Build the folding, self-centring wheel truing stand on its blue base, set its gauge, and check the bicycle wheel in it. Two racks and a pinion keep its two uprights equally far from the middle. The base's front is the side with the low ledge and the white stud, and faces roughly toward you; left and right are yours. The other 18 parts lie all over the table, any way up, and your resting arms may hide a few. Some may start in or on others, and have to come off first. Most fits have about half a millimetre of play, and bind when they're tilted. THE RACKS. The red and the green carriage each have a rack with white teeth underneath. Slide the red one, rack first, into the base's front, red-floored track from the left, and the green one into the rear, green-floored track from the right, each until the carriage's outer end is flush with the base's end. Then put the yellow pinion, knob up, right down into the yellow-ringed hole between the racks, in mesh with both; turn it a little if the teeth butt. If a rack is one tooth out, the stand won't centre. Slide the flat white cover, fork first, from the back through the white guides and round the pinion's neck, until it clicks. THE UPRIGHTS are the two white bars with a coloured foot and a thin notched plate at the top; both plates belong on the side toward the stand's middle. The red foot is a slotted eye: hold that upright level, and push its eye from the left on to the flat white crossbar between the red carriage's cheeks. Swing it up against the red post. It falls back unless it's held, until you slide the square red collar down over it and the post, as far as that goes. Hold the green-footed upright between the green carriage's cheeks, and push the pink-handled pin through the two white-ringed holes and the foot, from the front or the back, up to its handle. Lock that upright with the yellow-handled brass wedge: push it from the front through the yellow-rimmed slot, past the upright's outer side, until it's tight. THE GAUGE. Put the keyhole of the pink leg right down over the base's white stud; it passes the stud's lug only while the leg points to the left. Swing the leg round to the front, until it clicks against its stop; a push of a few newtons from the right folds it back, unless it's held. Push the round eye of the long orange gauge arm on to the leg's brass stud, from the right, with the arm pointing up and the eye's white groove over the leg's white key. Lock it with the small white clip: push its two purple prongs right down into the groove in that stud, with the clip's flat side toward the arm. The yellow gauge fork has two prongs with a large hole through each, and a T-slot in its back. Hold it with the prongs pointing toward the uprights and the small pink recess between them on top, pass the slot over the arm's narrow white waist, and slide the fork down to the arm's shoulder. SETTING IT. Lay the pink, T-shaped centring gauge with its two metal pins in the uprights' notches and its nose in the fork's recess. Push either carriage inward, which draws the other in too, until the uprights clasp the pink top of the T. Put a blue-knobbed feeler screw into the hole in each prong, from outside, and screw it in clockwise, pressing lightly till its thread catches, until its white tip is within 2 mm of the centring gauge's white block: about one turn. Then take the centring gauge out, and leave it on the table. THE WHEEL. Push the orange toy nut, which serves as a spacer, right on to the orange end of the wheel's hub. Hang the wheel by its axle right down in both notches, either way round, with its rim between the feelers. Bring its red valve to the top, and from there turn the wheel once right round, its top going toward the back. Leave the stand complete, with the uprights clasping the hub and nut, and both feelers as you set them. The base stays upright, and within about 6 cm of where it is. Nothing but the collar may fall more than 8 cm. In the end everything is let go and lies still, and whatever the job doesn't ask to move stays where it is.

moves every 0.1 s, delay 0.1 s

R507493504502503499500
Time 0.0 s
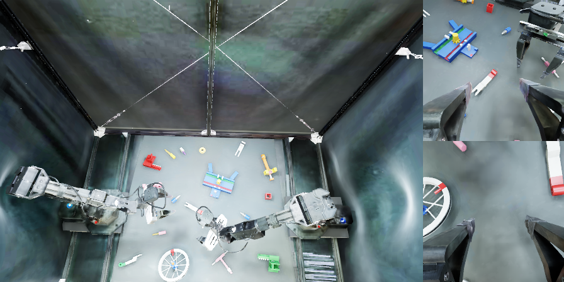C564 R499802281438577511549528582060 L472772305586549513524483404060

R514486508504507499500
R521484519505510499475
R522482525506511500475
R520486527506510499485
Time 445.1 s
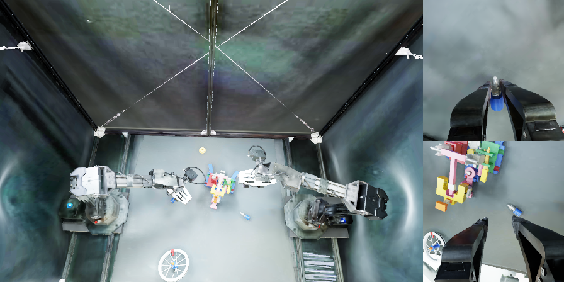C564 R548764323475597507597525508027 L471806320495600497576501435010

R496501492507482510500 L513476494494480503490
R496503491508481510500 L514478492494479504491
R495503491508482510500 L514480491494479504491
R494504490508482509500 L514484489494480505490
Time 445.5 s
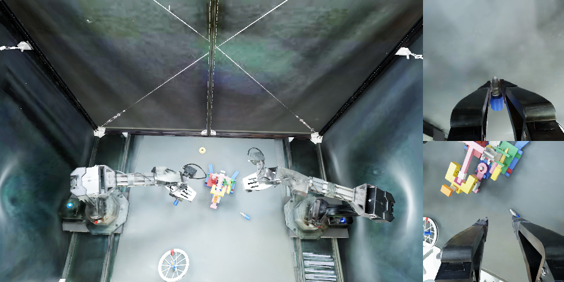C564 R547764321464593509590533529027 L474800316493599489589501453010

R494504489509482509500 L514486488493480505491
R495506489509482508500 L515487487493481505491
R495506489509482508500 L516488486494481505491
R495507489510482508500 L517489484494481505490
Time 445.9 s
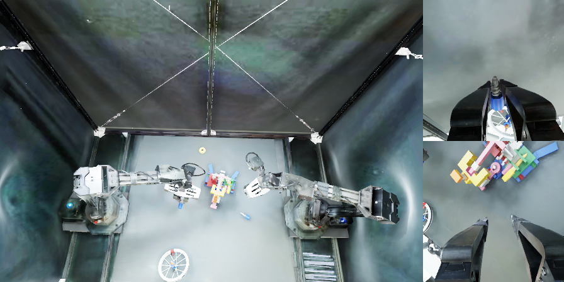C564 R546766317451587510576536554027 L479794311492597479598504480010

R495507488510482508500 L518490482493481505490
R495507488510482507500 L518492481493481505490
R495508488510482507500 L518492481493481505490
R495508488511482507500 L519493481493481504490
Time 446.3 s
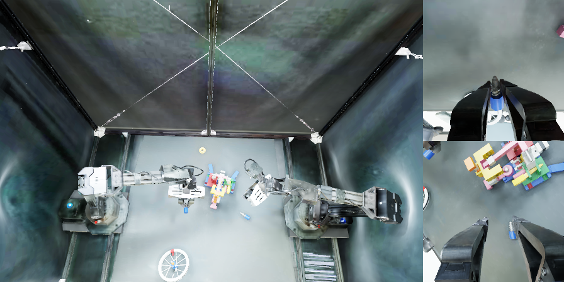C564 R545768314442581509558534574027 L484791305493595469600509505010

R494508487511482507500 L518494481493481504490
R494508487511483507500 L518495480493481505490
R495509487511483507500 L519496480493481505490
R495510486512483506500 L519498479493481505490
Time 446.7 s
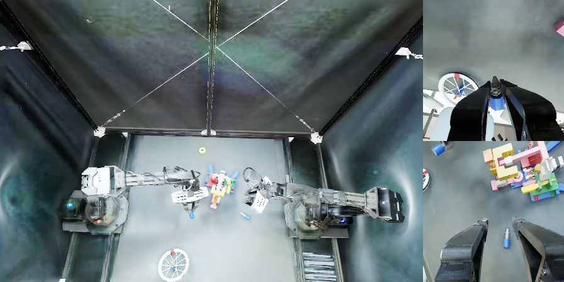C564 R543770310434575507538525589027 L489789298496592461595516527010

R495510486512484506500 L519499480493481505490
R495510486512483506500 L520499481494481504490
R495510487512483506500 L519500481494481504490
R495510487513484506500 L519502480493481504490
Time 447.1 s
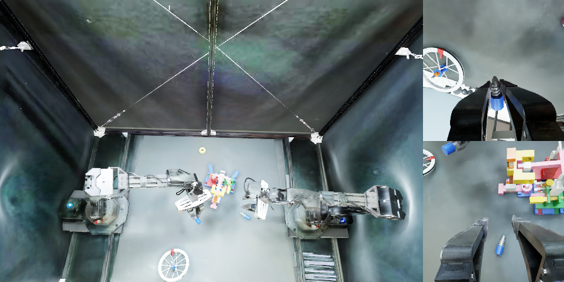C564 R542773306428569504517511598027 L495789292502589454584523548010

R495511486512485506500 L519503481493481504490
R495511485513485505500 L518506482493480505490
R496513486513485504500 L517507481493480505490
R496513486514484505500 L515509481493481505490
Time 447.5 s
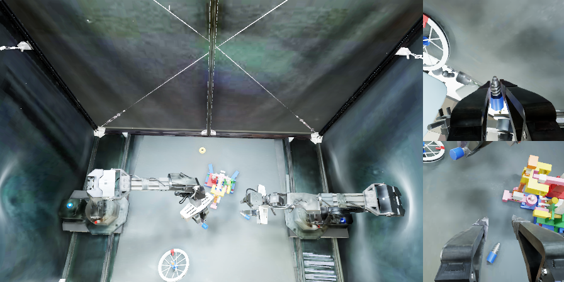C564 R540776301423563501498495600027 L502789285510585449569531565010

R496513486514485505500 L513511482493481506490
R495513487513486505500 L512513483493480506490
R496514486514486504500 L512514483493480506490
R496513486515485504500 L511516484493480506490
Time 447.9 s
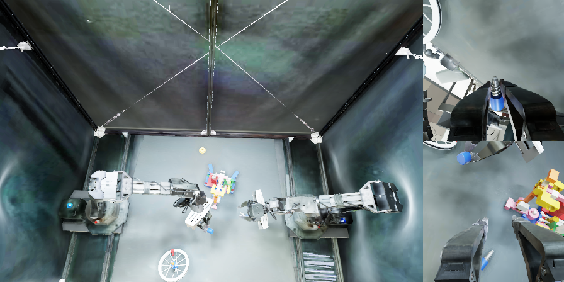C564 R539779298419559498482479596027 L506792280518582446553538576010

R496514486515485504500 L510518485492480506490
R495513486515486504500 L509519487492480505490
R496514486516486504500 L508521489493480506490
R496513486515487504500 L507522492493480506490
